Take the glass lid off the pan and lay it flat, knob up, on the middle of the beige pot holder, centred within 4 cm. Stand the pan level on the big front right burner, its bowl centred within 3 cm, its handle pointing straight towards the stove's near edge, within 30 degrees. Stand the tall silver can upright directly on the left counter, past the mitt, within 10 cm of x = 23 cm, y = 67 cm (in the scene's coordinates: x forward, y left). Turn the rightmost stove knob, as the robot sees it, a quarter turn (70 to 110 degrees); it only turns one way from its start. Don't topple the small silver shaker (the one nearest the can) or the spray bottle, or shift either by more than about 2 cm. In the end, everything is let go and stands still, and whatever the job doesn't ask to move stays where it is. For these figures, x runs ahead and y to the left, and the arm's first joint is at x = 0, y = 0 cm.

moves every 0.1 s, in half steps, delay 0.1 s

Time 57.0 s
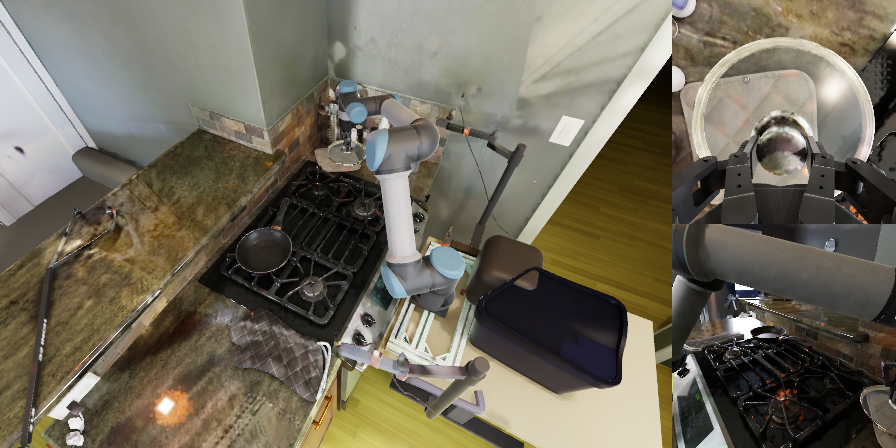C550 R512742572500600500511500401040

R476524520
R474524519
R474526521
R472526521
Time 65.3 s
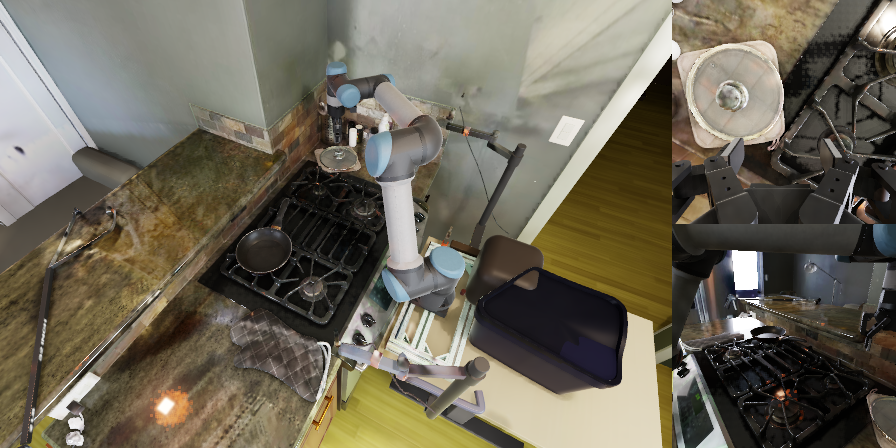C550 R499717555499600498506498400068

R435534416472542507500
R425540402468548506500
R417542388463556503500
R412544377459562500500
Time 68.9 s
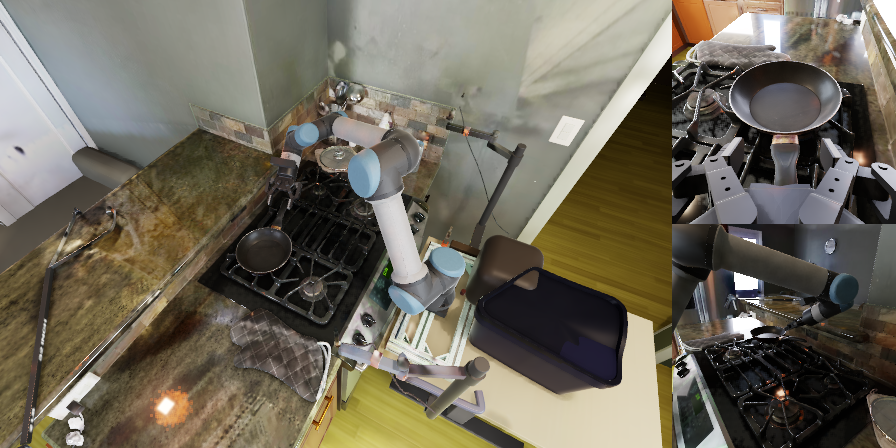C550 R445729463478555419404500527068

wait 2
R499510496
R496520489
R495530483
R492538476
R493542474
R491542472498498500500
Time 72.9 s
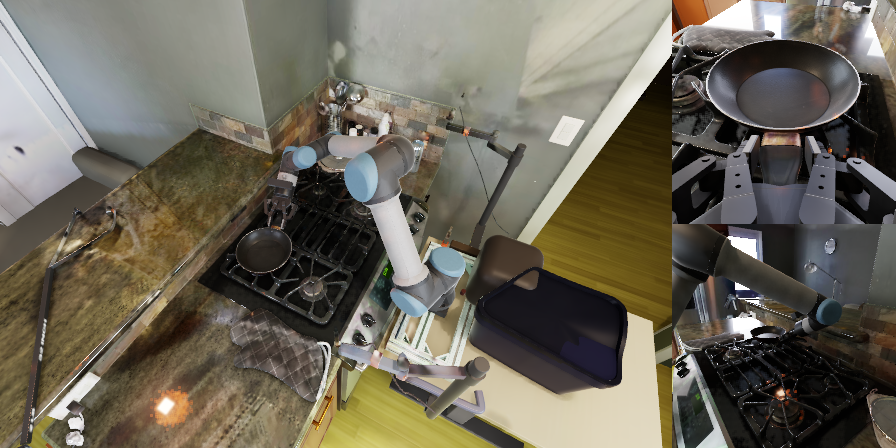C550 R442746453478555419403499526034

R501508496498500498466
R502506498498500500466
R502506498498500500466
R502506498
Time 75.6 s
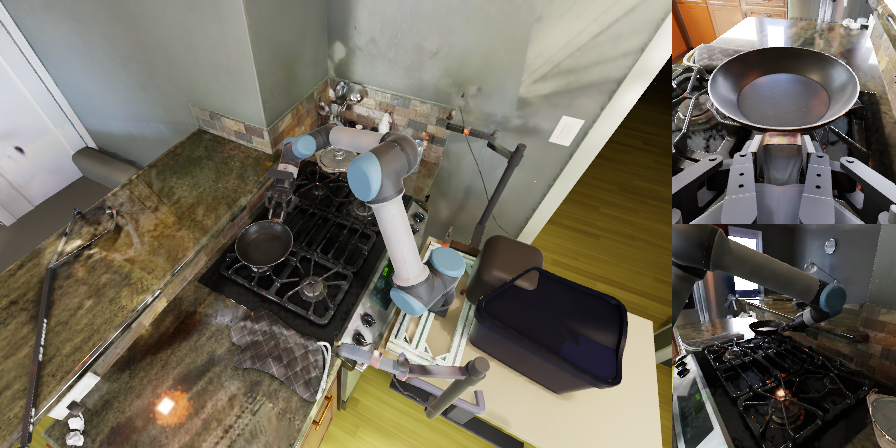C550 R444734453479552417403500525034

hold
hold
R500504500
R500504500
R500504500
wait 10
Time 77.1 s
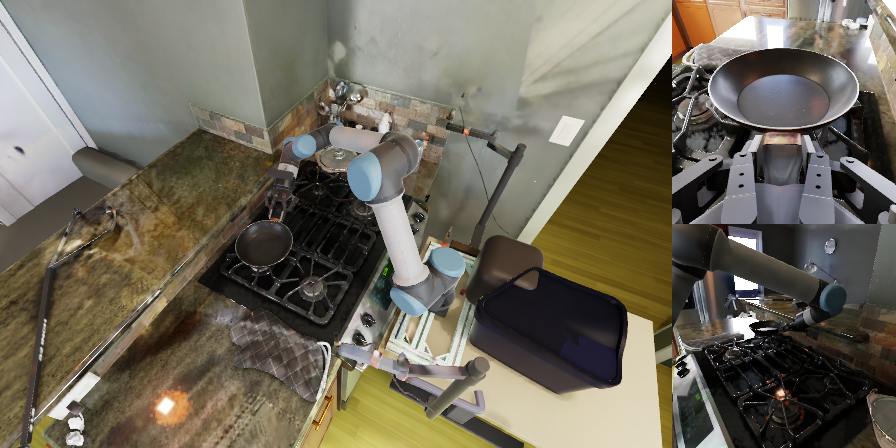C550 R443734453479552417403500525034

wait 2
R505496505500502500490
R521488520500508500490
R546476546500518500490
R577460574500530500490
R613442601502542500490
R648430620502554500490
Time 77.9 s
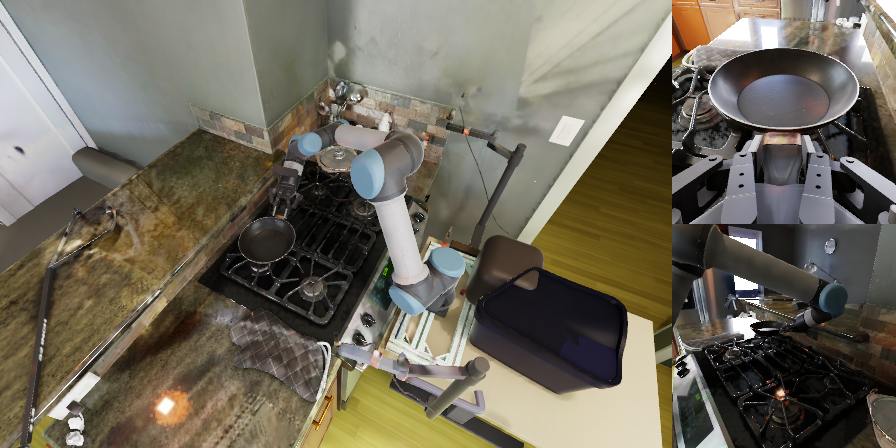C550 R448733458474552418405501531034

R683422631502564502490
R713420630502574502490
R671436598502558502490
R687440587502566502490
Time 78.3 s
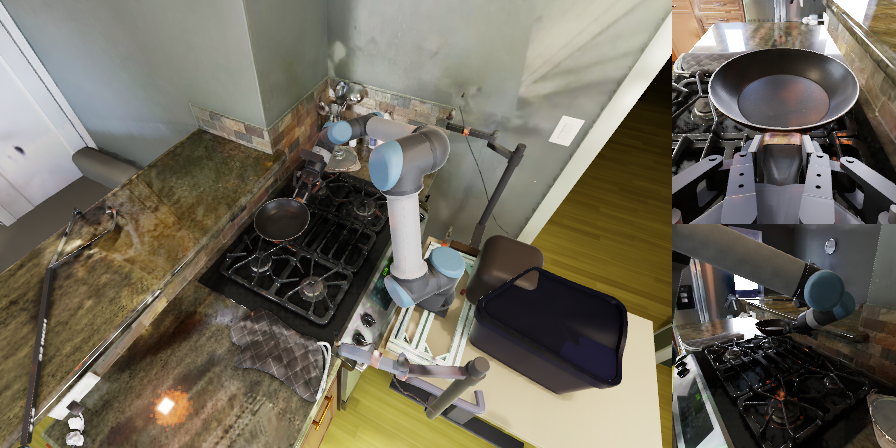C550 R472724475452552429417501556034

R701444575502572502490
R728448566500584502490
R744458553500594502490
R748472533500600502490
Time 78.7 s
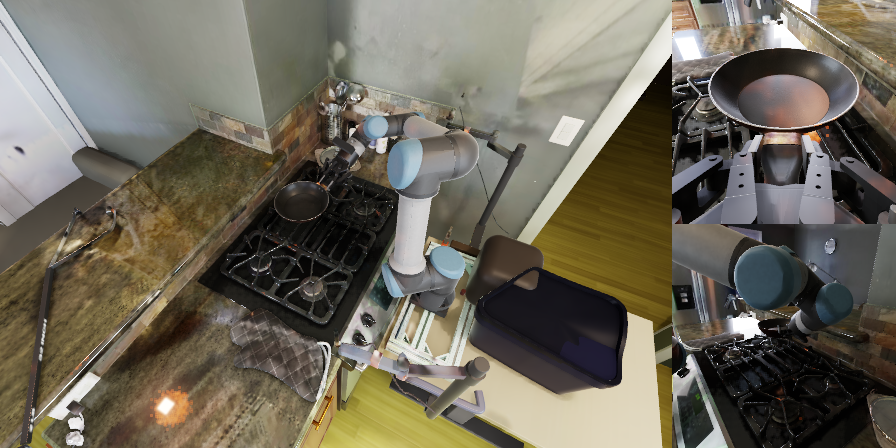C550 R496718484433551446438501578034

R738490513502602502490
R720508497502604502490
R698526485502602502490
R675544481502602502490
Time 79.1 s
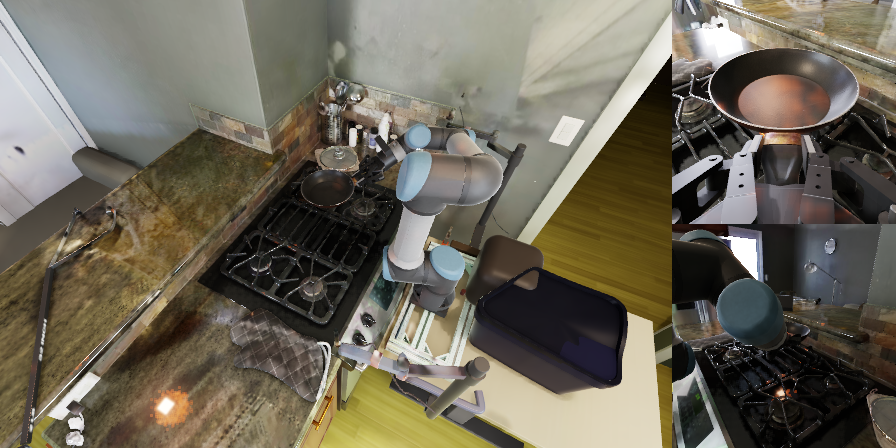C550 R525717485416551479476501597034

R653558478502598502490
R630570480502592502490
R613576485502586502490
R596580490504578503490
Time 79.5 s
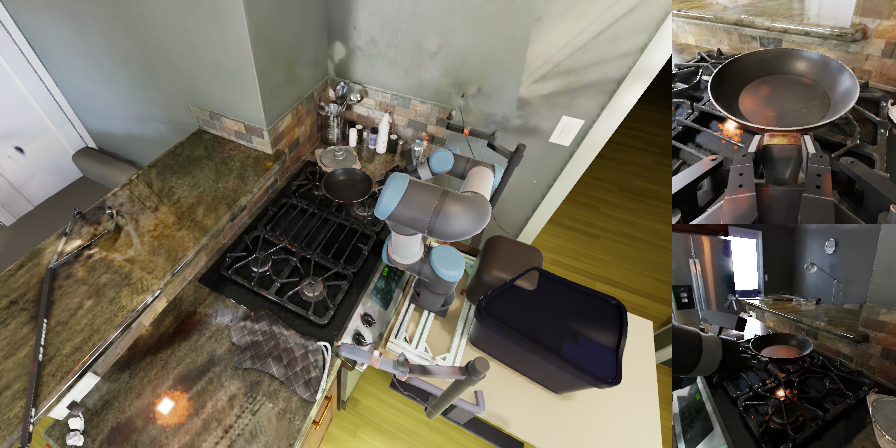C550 R543724482414550513516501599034

R580578495504570503490
R565570498504560503490
R553560502502548500490
R538544503502534500490
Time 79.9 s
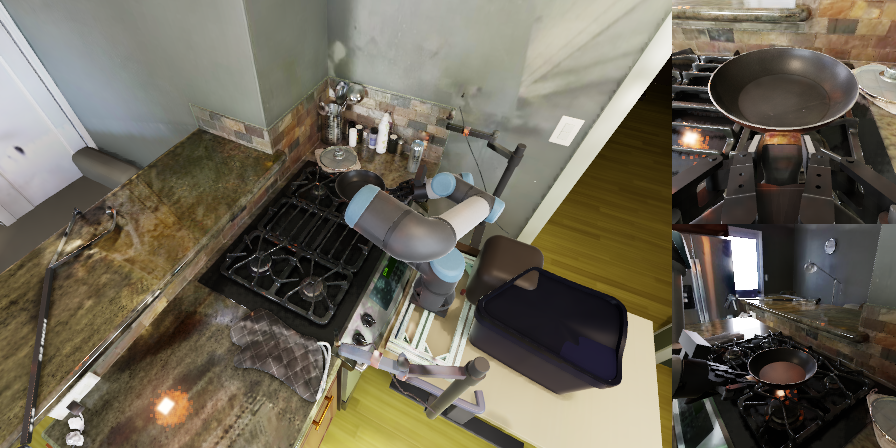C550 R553733481421549537542501591034

R524528505502522500490
R514516503502512500490
R507506503502506500490
R504502503
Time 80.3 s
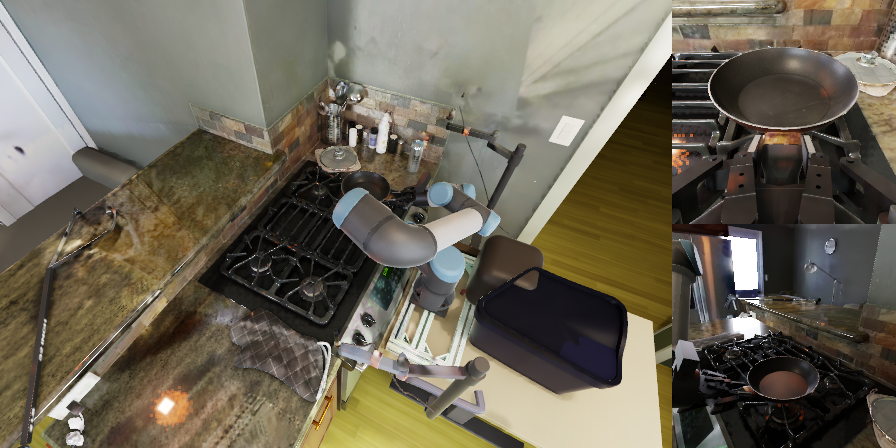C550 R555736482424548543550501587034

hold
hold
hold
hold
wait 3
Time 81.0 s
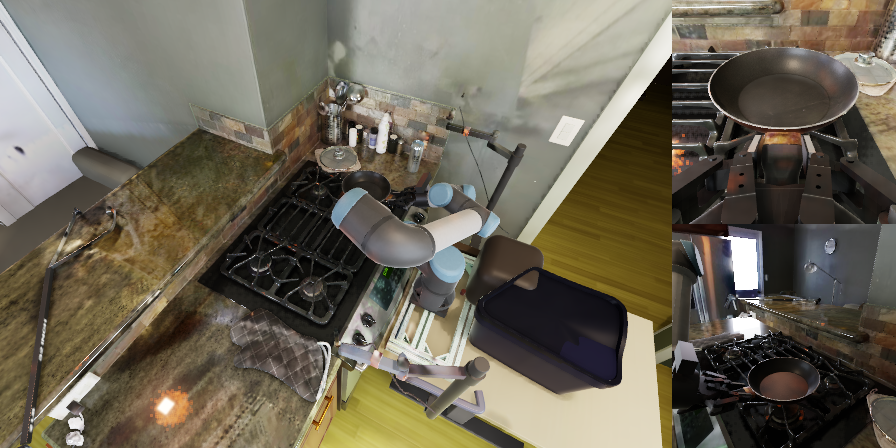C550 R555736482424548544551500586034

hold
R500508500
R500516500
R500522500
R500524500
R500526500
R500524500
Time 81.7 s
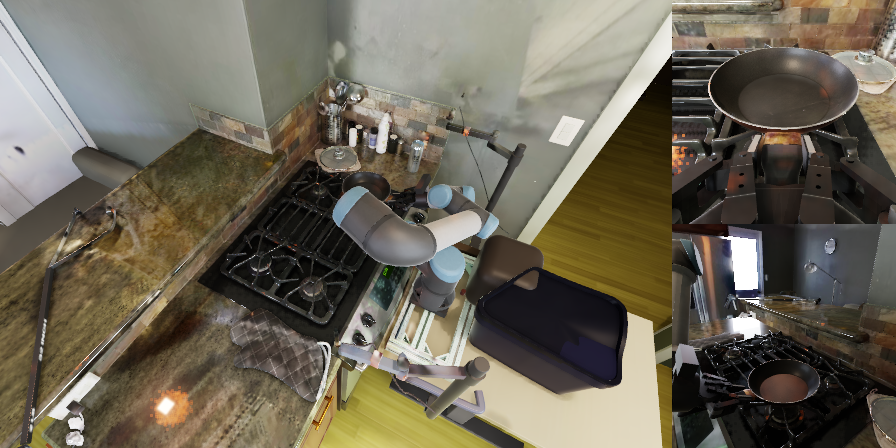C550 R556738482424548544551500586034

R500522500
R500520500
R500520500
R498518500
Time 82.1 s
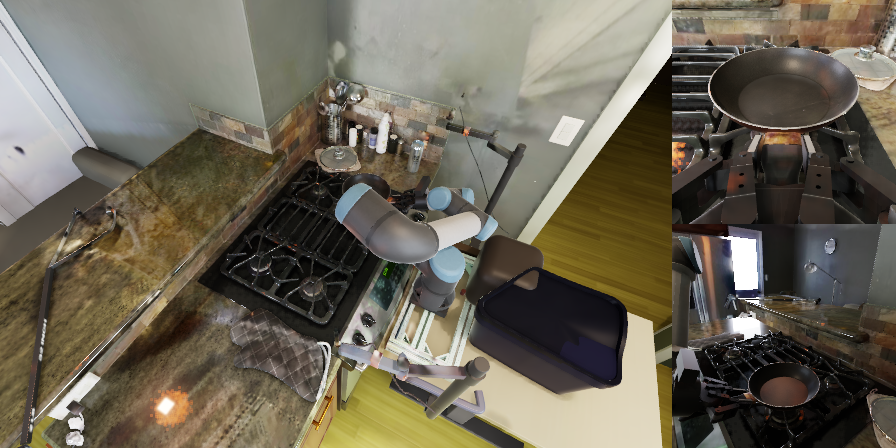C550 R556741482425548544551500586034

R498516500
R498514500
R498512500
R498512500
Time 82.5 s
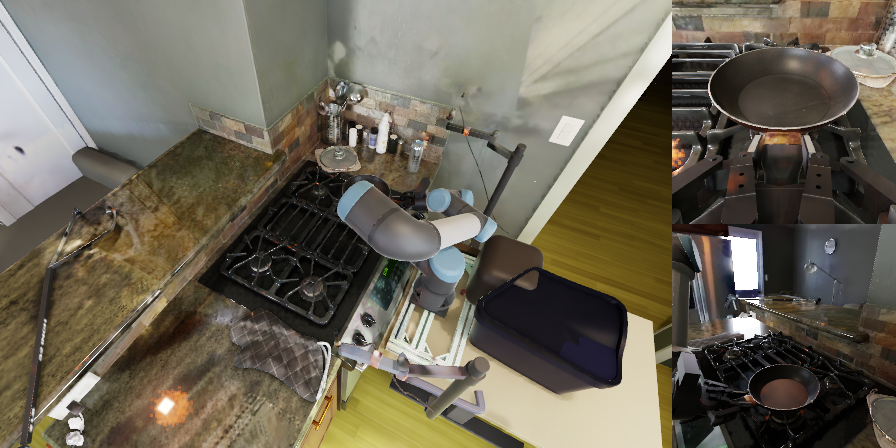C550 R556743482425548544551500586034

R498512500
R498510500
R498510500
R498510500
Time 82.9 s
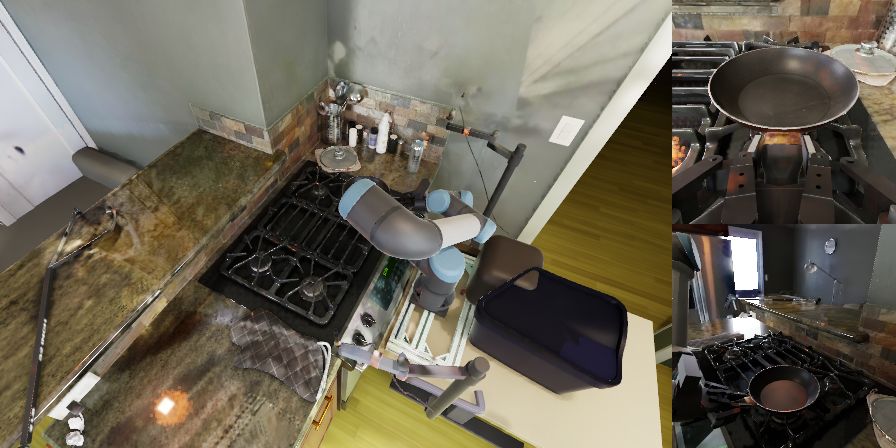C550 R556744482425548544551500586034

R498510500
R498510498
R498510498
R498510498
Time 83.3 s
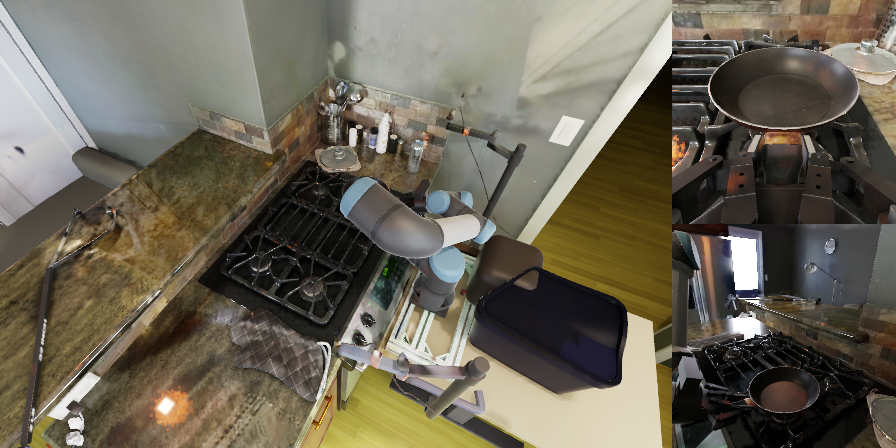C550 R556745482425548544551500586034

R498510500
R498508500
R498506500
R498504500
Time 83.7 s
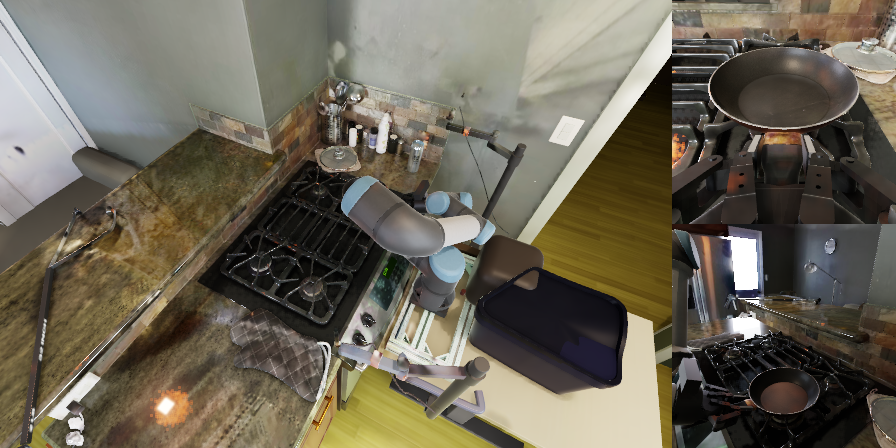C550 R556746482425548544551500586034

hold
hold
hold
R498502498498500500519
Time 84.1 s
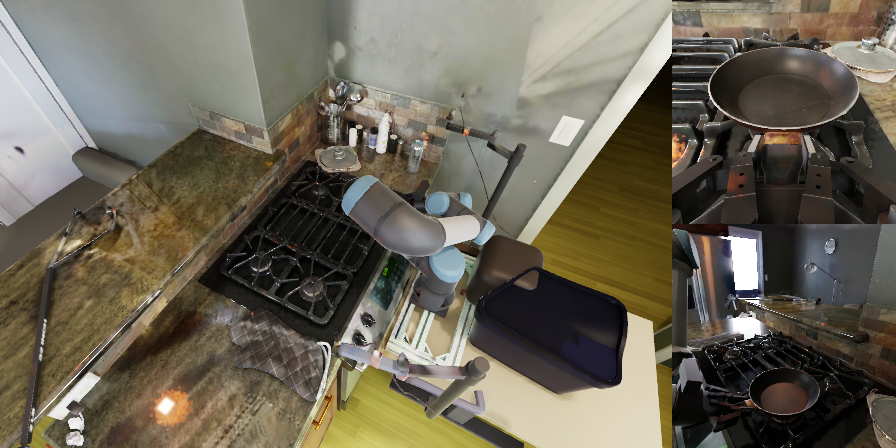C550 R556746482424548544551500586034

R500500498500500500519
R500500500500500500519
R500500500500500500519
R500500500500500500516
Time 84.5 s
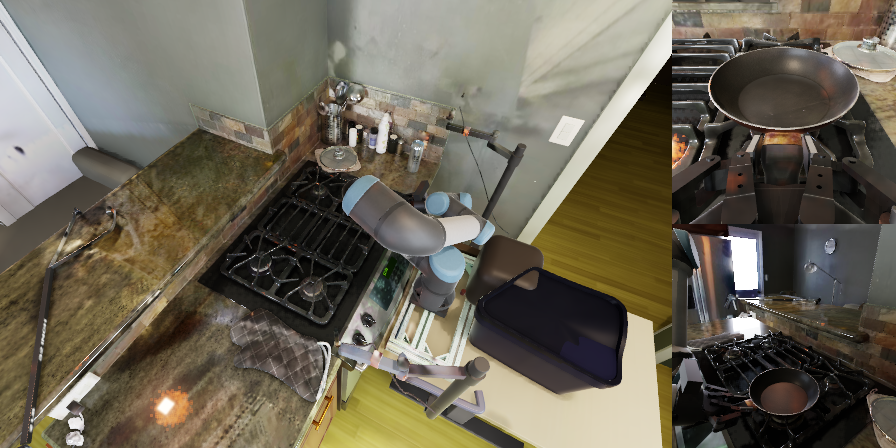C550 R556746482424548544551500586051

hold
hold
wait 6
R500470500
R500440500
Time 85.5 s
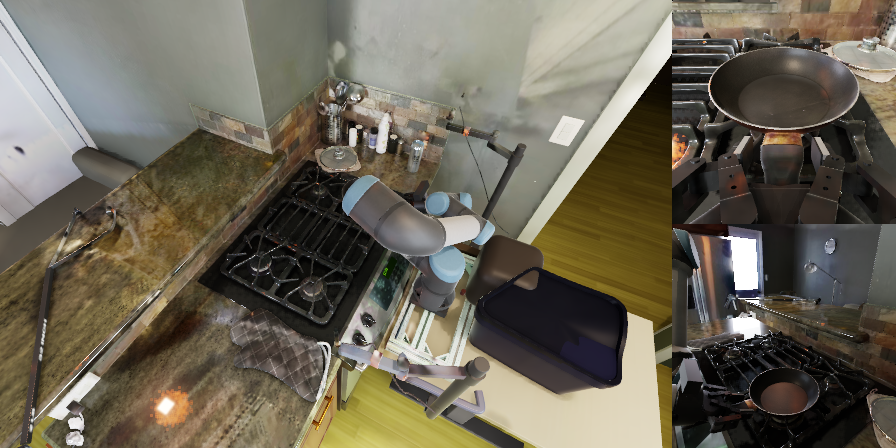C550 R555746482424548544551500586053

R515418517494500489500
R530404536490498480500
R543400553483496470500
R551400565480496464500
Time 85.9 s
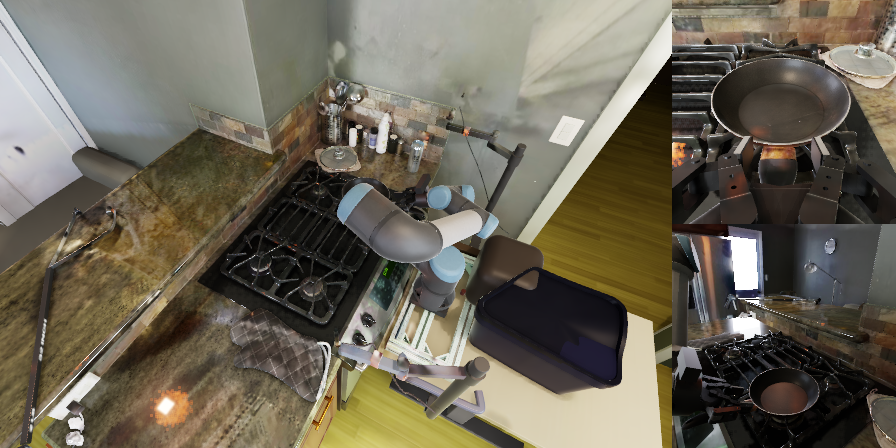C550 R557738484426552543550501586053

R556400572479494459500
R559400576479494459500
R546422560484496468500
R533446543490498478500
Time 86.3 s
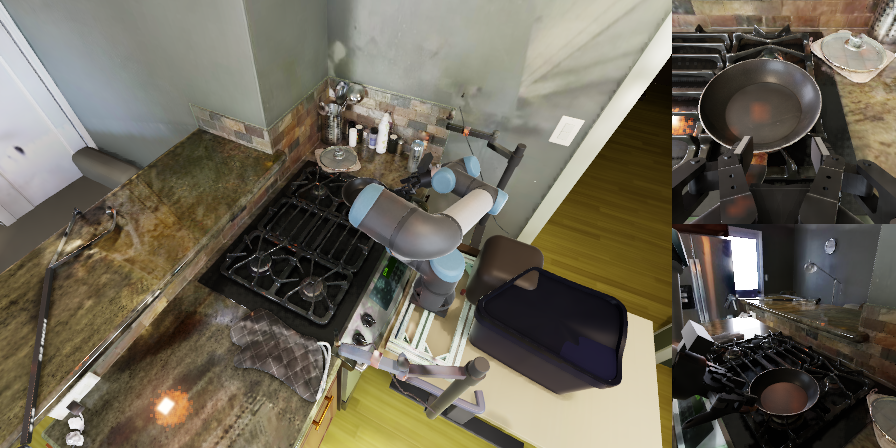C550 R564726493435567535548501588053

R519468526494500487500
R510484514497500493500
R505492507
R503494505
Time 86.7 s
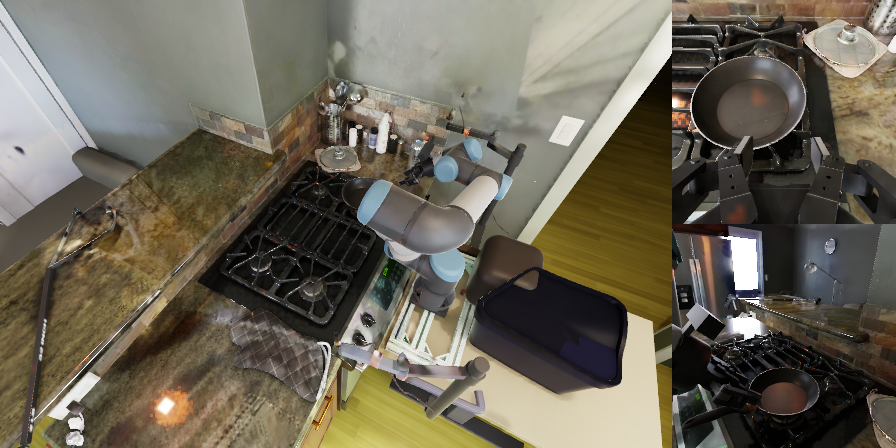C550 R566722495438571533548500588053

R502496502
hold
hold
hold
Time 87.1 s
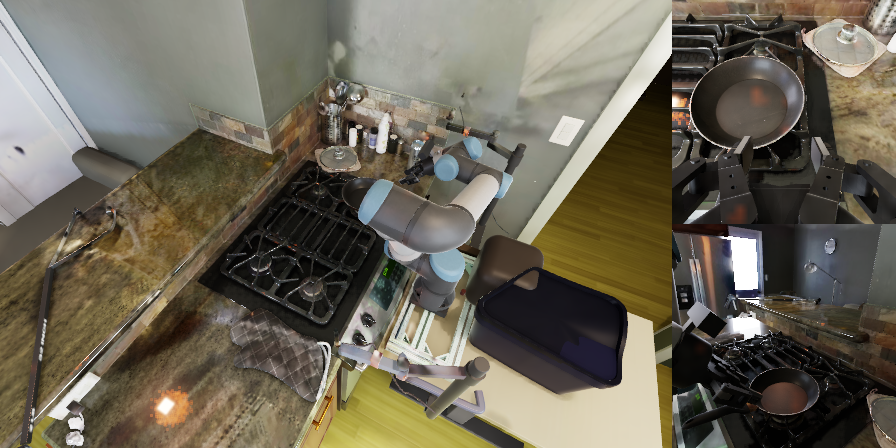C550 R566721496439572533548500588053

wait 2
R522528500499500496500
R574592498494502487500
R637672486488502475500
R627662484490502478500
R655706458485500473500
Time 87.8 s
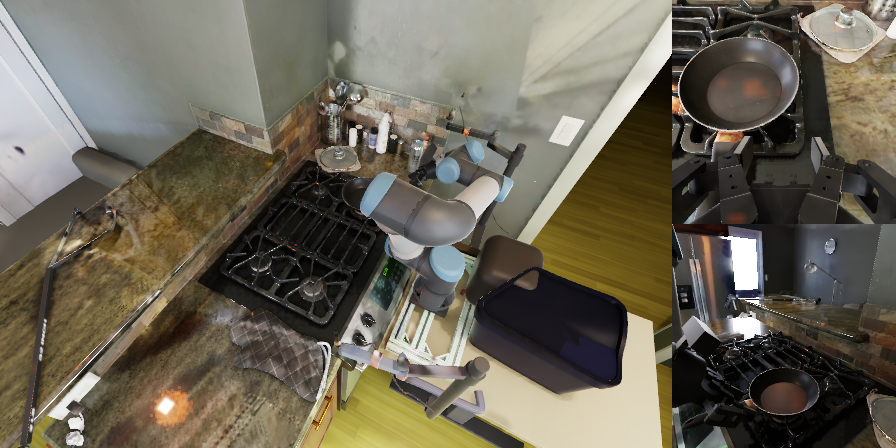C550 R574730496443575532548499588053

R651714435483500472500
R617672441484500479500
R595644441485500483500
R557592458490500490500
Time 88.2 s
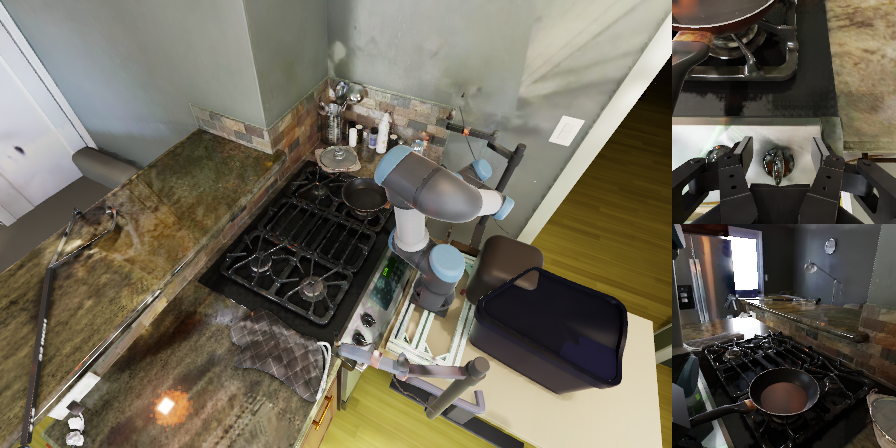C550 R591753491451583527548499588053

R534556472493500495500
R518532483
R508516491
R503510494
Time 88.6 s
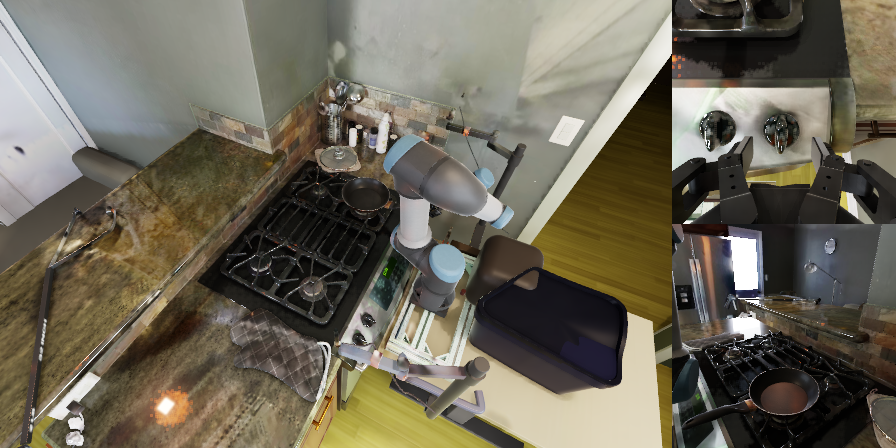C550 R597762487454585525548501588053

R501506496
R498504498
hold
hold
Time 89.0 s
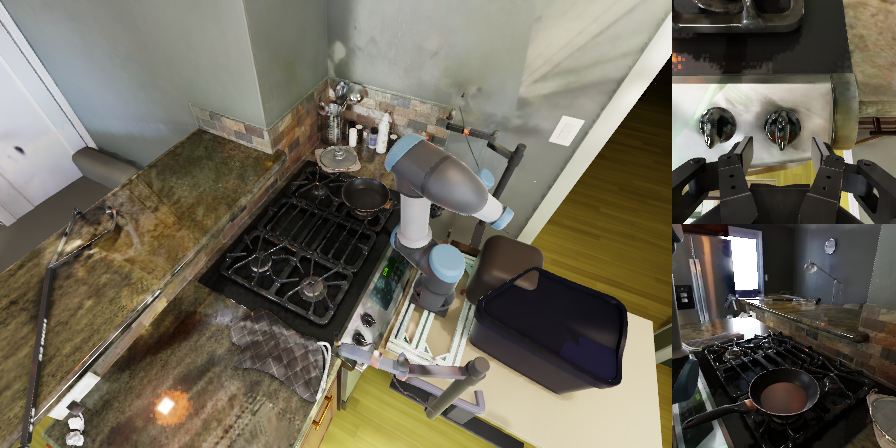C550 R597763486454586524548501588053

hold
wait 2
R496504501500500500470
R493508503500500500470
R491514504500498500470
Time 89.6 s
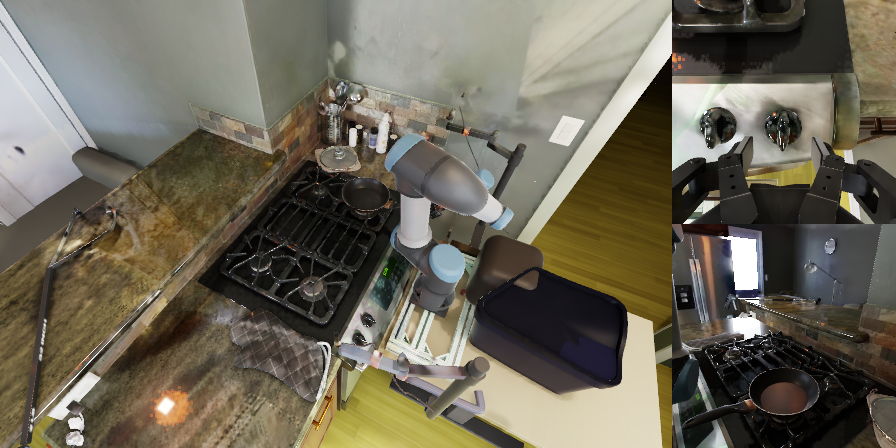C550 R597763486454586524548501588053

R491516506
R491516506502500500482
R491516506
R491514504
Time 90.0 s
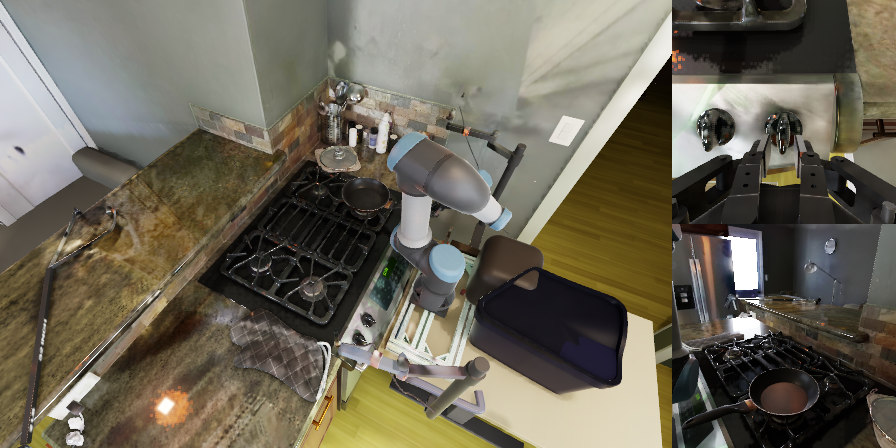C550 R596765487454586524548501588022

R491512504
R491512504
R493510505
R493510505
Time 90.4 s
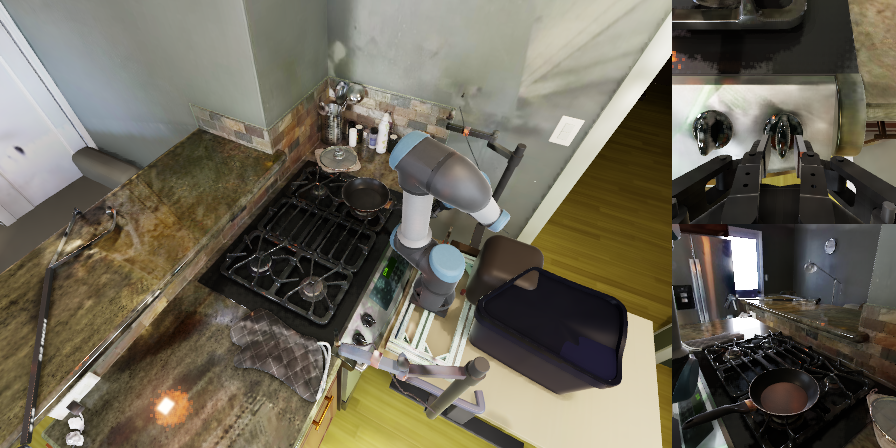C550 R595766487454585525548501588022

R493508503
R495508503
R495508503
R495508503
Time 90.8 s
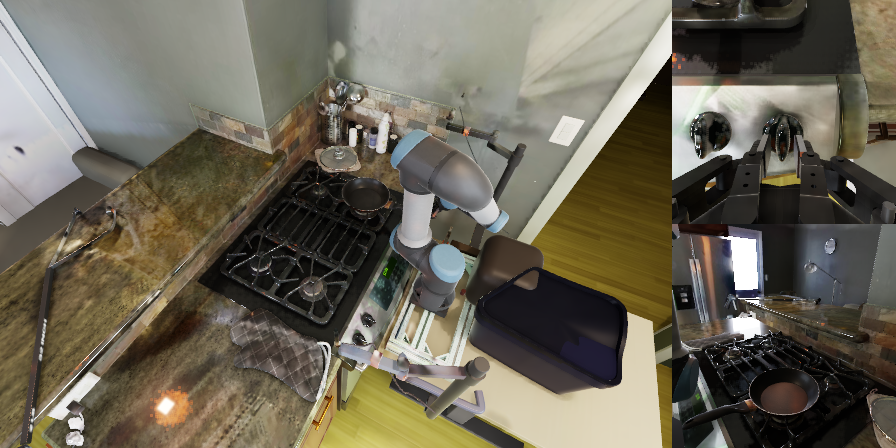C550 R594767488454585525548501588022

R495508503
R495506503
R495506503
R493506503
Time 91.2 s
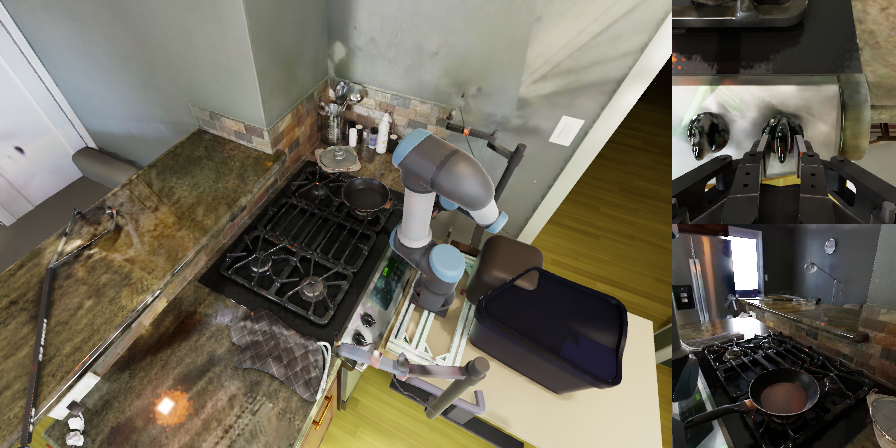C550 R594768488454585525548501588022

R493506503
R493506503
R495506503
R498504502
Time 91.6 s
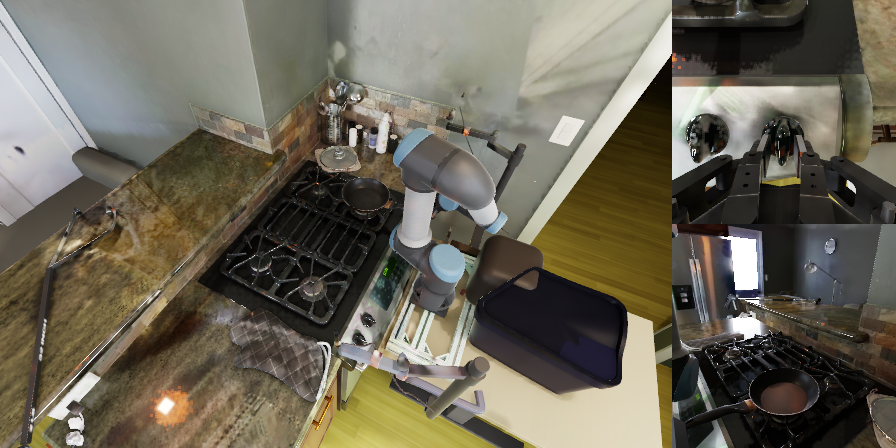C550 R593769488454585525548501588022

hold
hold
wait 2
R500500502514474492500
R500500502527448485500
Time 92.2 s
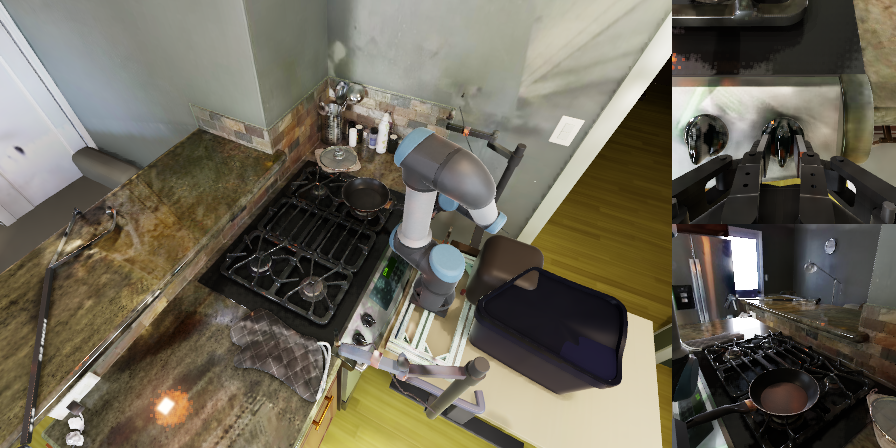C550 R593769488454585525548500588022

R500500500539424477500
R500500500548408473500
R500498500552400471500
R502498500555396470500
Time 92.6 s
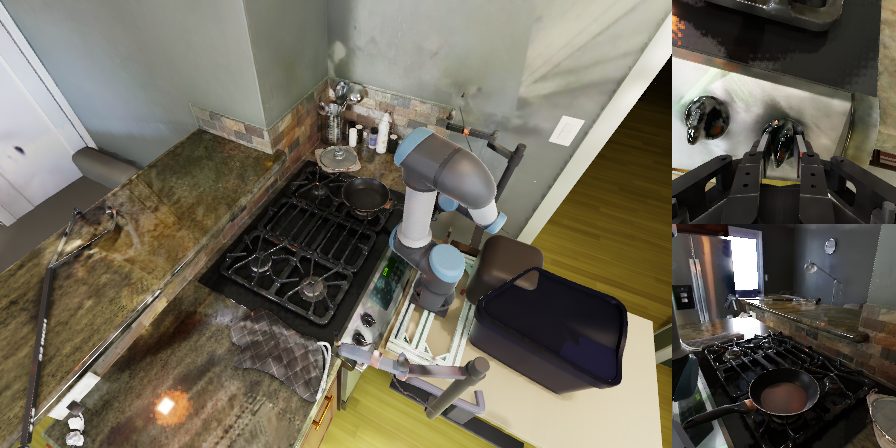C550 R593770488454585524523485596022

R502498500557394470500
R502498500557394470500
R502498500557394468500
R502498500557394468500
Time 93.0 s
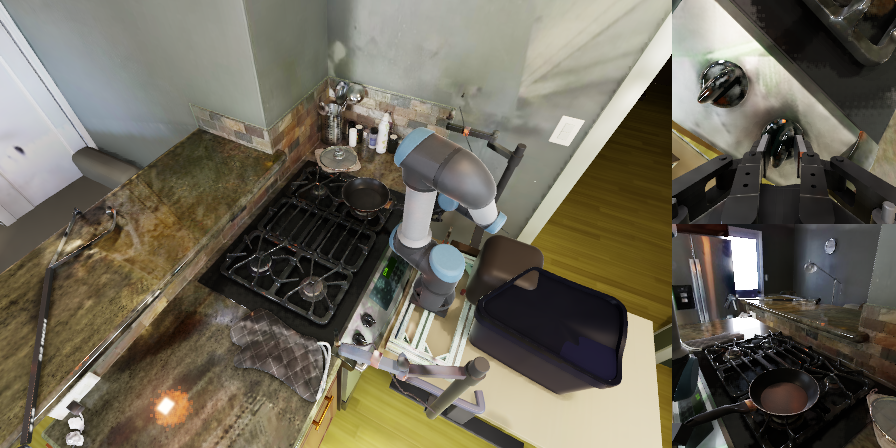C550 R593770488454585524472460587022

R504498501557394468500
R502498500557394468500
R502498500557394470500
R502498500557392470500
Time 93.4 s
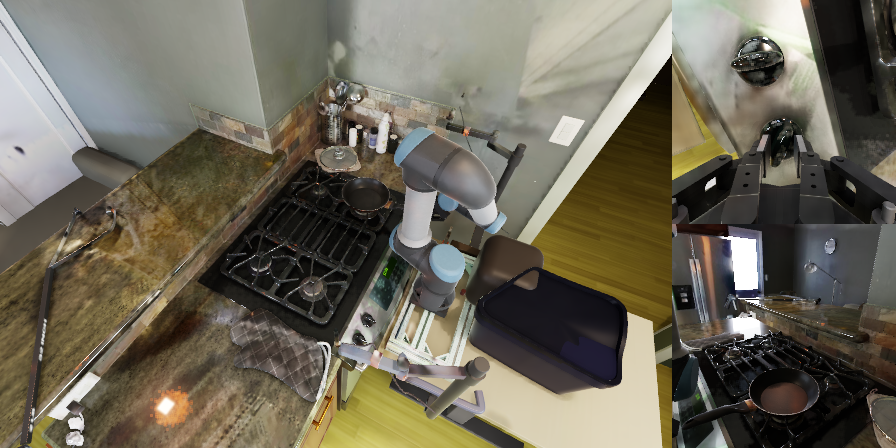C550 R593770488454585524434449555022

R502498500543418476500
R502498500530444483500
R504498501518468491500
R504498501509484496500
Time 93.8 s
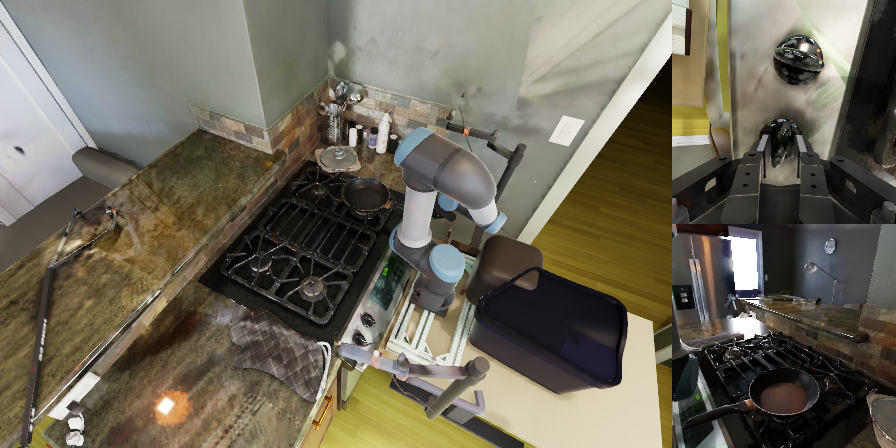C550 R593770488454585524417449522022

R504498501505492497500
hold
hold
R524456490500500500540
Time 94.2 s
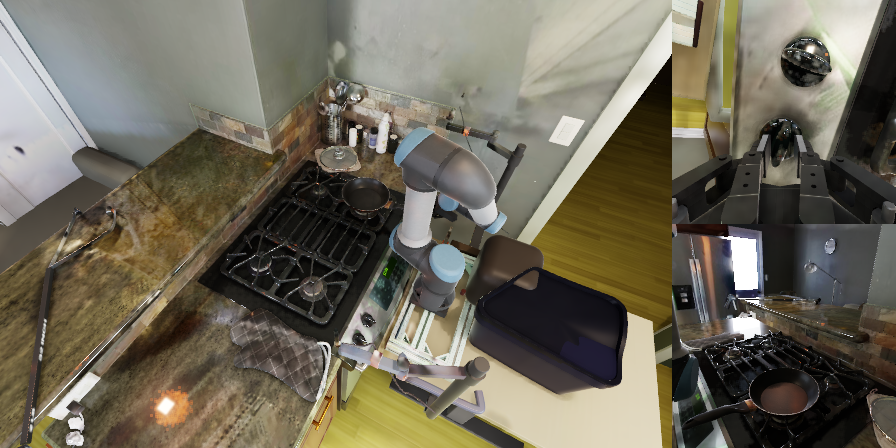C550 R593770488454585524415449517022

R547414478500502500540
R545416478500502500540
R536432480498502500540
R521458488498502500540
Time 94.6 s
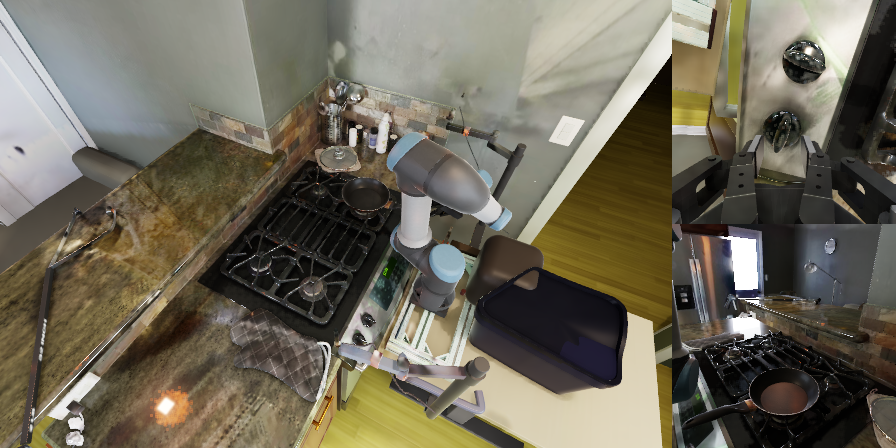C550 R597762486454585524415449517049

R512478492498502500536
R505490497500502500523
R502496498500502500522
R502498500500500500513
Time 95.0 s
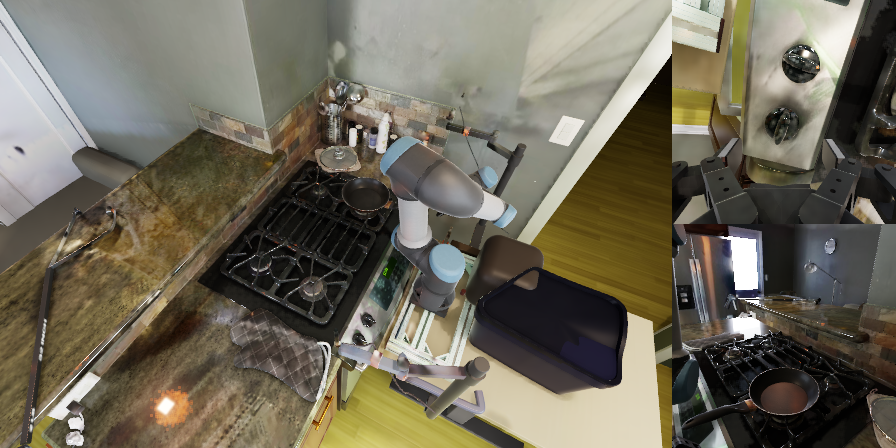C550 R599759485454585524415450518082

hold
hold
hold
hold
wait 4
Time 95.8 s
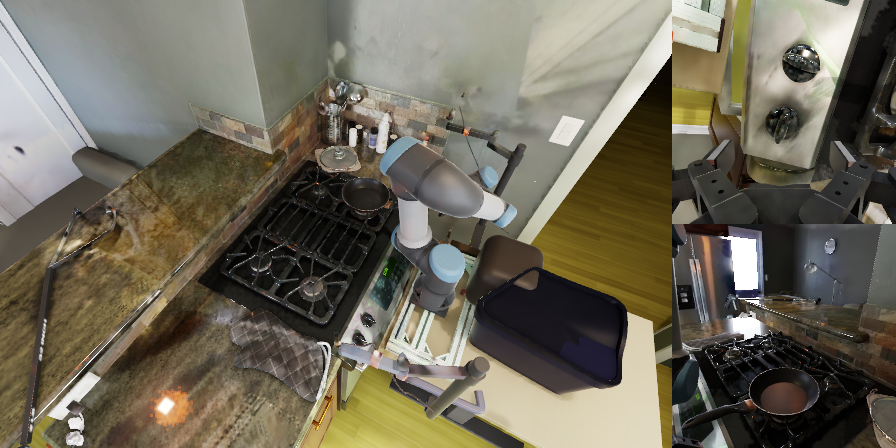C550 R599759486454586524415450518085

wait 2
R504502503503492494500
R507502505506484489500
R512504510510470480500
R519506518513458472500
R526506525517444463500
R530506534521432455500
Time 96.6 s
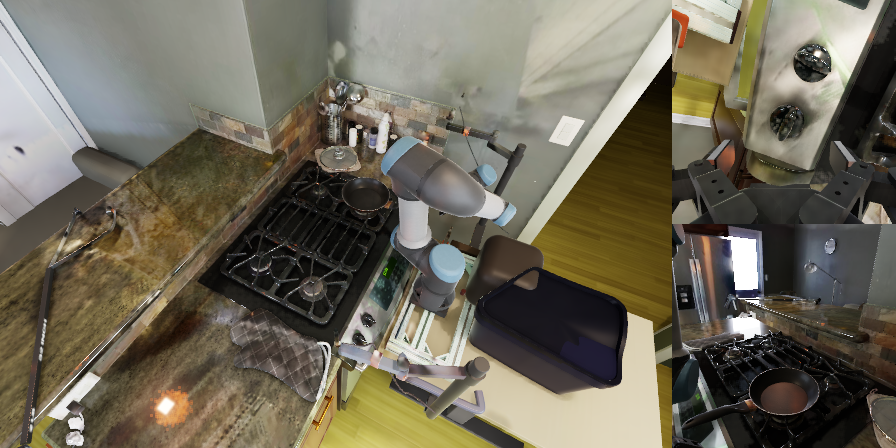C550 R600760487459588522410457504085

R534504543522420449500
R538502554525410444500
R541498565526402438500
R540494577527394434500
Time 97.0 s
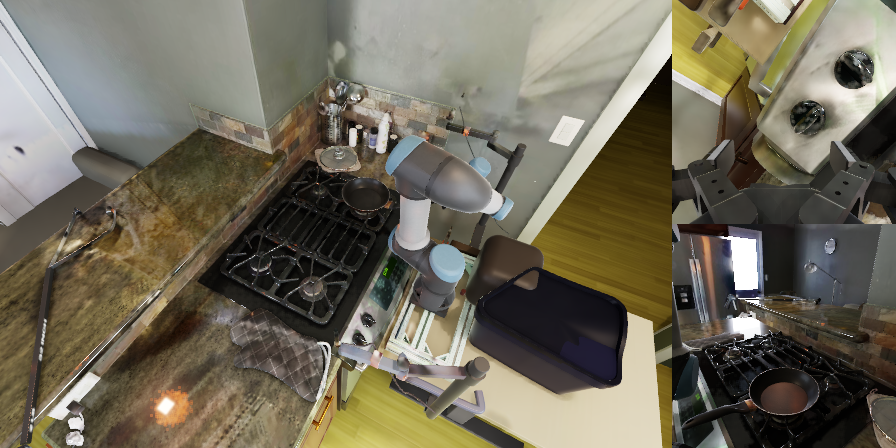C550 R605760492472594519407478469085

R538486589526388428500
R534480600525382423500
R528472611523380421500
R520464620522378419500
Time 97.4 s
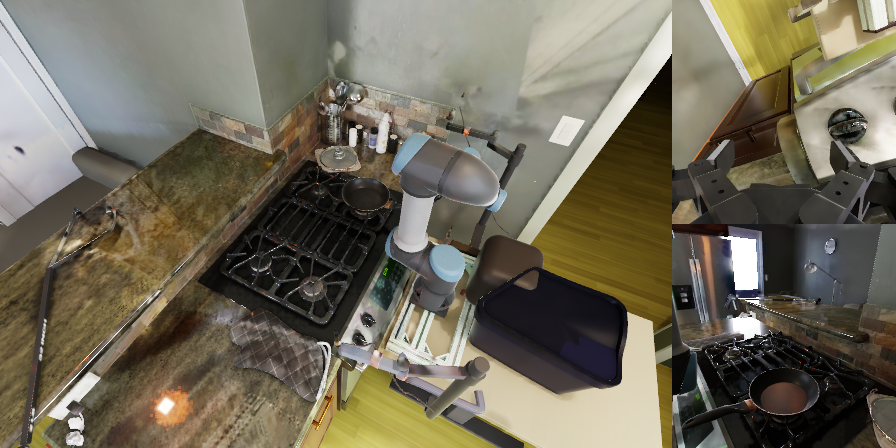C550 R609759501489597520426506433085

R508456626520378416500
R498448630519380414500
R485440632517382414500
R473434631515388411500
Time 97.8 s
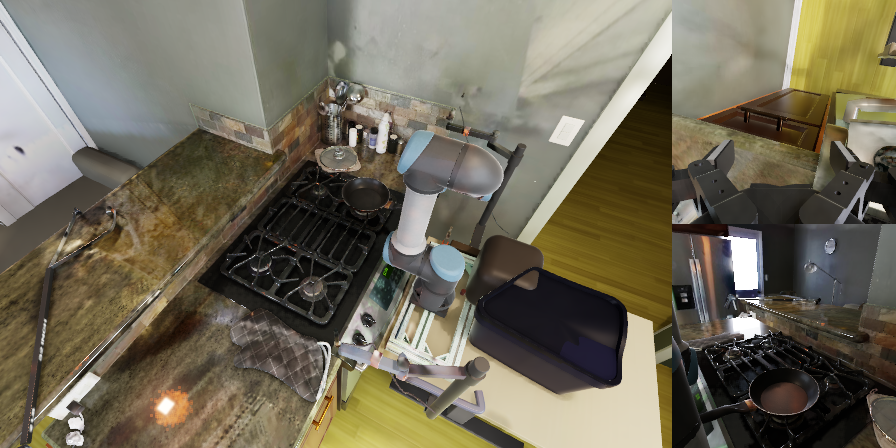C550 R610754516510595529474531408085

R461430629515394413500
R450426623513400413500
R439424615512408415500
R433424603510416416500
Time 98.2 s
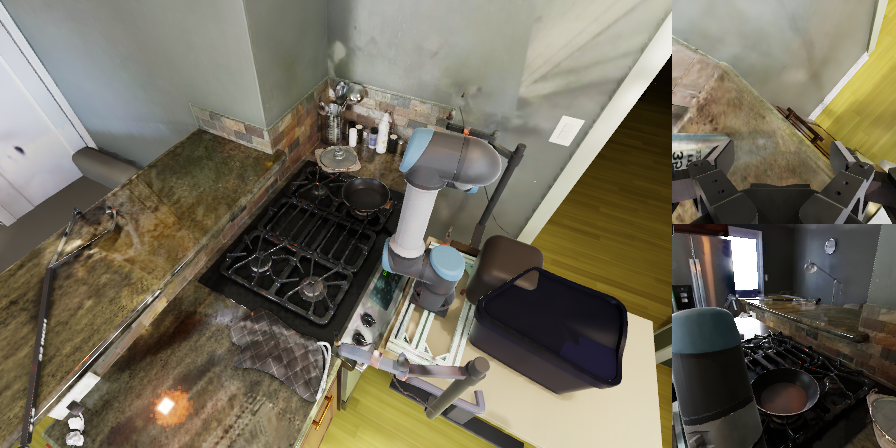C550 R606746531527586544529536411085

R427424592509424420500
R426428579508432426500
R426432567507440432500
R428440557508450438500
